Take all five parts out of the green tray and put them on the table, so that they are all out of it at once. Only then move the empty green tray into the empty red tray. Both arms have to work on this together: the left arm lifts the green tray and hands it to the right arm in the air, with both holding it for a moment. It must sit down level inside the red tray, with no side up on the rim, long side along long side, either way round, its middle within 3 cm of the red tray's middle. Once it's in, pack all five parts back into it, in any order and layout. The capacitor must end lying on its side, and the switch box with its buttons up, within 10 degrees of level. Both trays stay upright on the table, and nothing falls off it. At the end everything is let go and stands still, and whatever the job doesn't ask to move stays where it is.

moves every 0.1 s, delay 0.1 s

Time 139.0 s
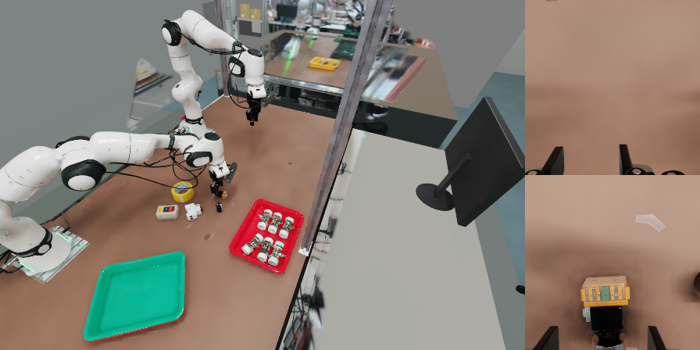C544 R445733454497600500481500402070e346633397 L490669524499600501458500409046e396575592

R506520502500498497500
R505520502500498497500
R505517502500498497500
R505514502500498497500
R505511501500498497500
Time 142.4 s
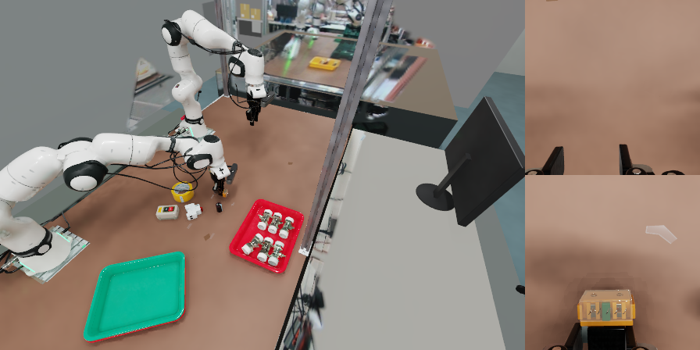C544 R447734455501600501482501402035e346633397 L490669524499600501458500409046e396575592

R483444476499496502490
R475463464499496502490
R469482458499497503490
R466495454499497502490
R466501454500497501490
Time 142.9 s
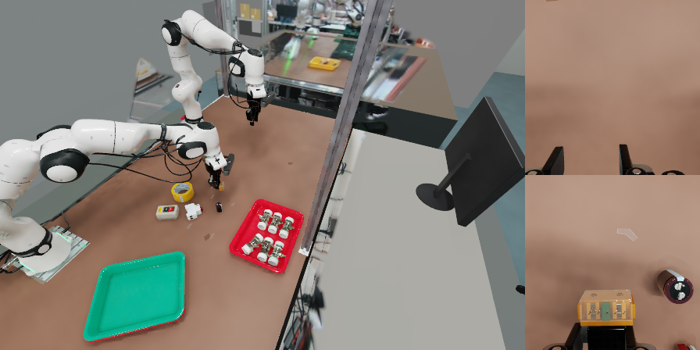C544 R445716448501600500486501401035e342619393 L490669524499600501458500409046e396575592

R465502454500497501490
R465502454500497501490
R466500454
R468499455501497500490
R468498456
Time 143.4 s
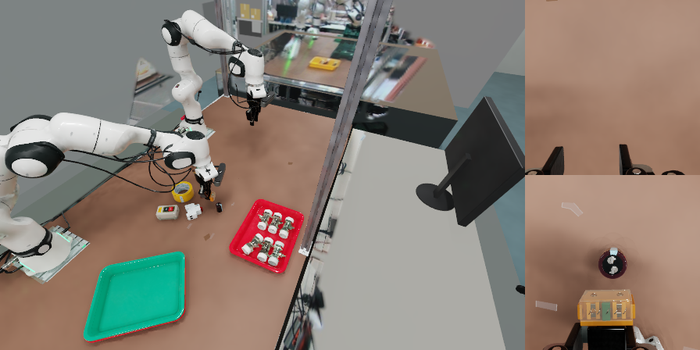C544 R435717430499600499491499400035e335604384 L490669524499600501458500409046e396575592

R469498456501498499490
R469498457501498499490
R470497457501498499490
R470497456501498499490
R472497457502498499490
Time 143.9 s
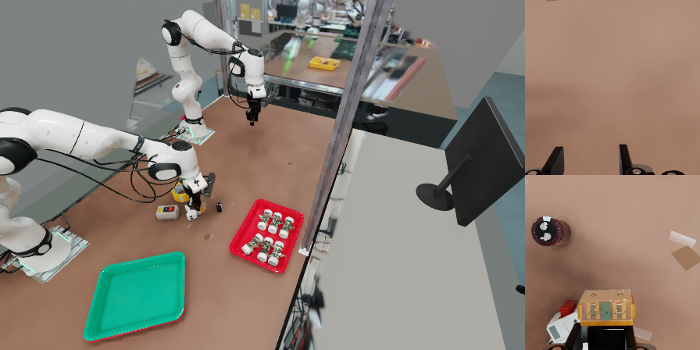C544 R427717415499600499496499400035e329595377 L490669524499600501458500409046e396575592

R472497456
R473497457502499499490
R473496458502499499490
R473496459502499499490
R474495459502499499490
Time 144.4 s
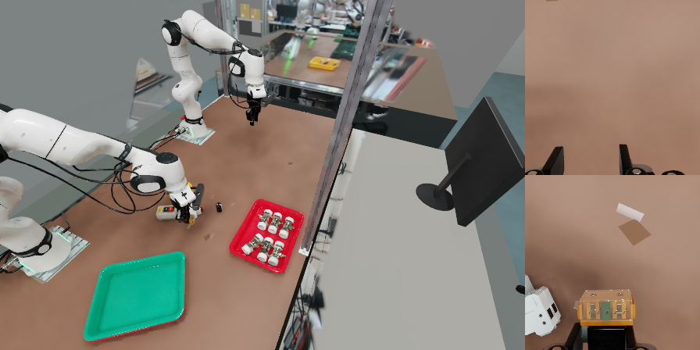C544 R417718397499600498501498400035e321588371 L490669524499600501458500409046e396575592

R474495459502499499490
R475495458503499499490
R475495458503499498490
R476495459503500498490
R476495459503500498490
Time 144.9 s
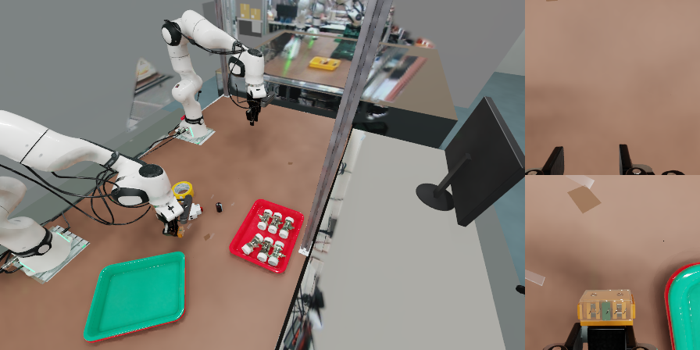C544 R409718382498600498506498400035e315584366 L490669524499600501458500409046e396575592

R476494460503500498490
R476494460503500498490
R477494460503500498490
R477494460503500498490
R478493461503500498490
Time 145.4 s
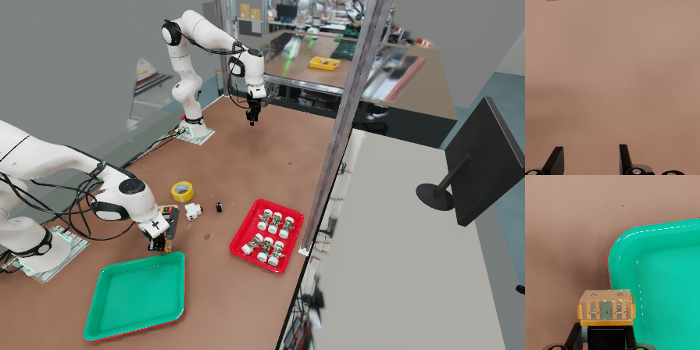C544 R400719363498600498510498401035e307580362 L490669524499600501458500409046e396575592

R478493461503500498490
R478493460503500497490
R479494461503500497490
R479494460502500497490
R479494460502500497490
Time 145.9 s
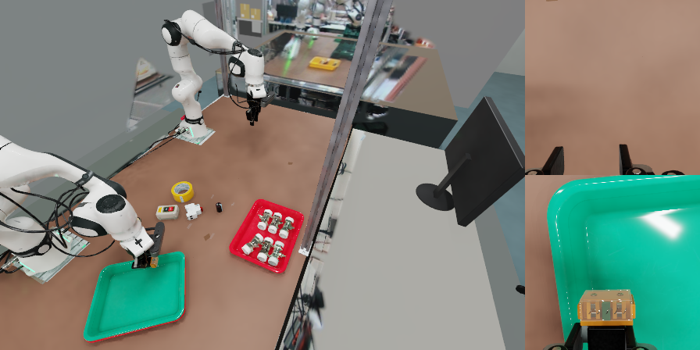C544 R392719349497600498514499401035e302578359 L490669524499600501458500409046e396575592

R480493461502500497490
R480493460502500497490
R480493459502500497490
R480493459502499497490
R480494459502499497490
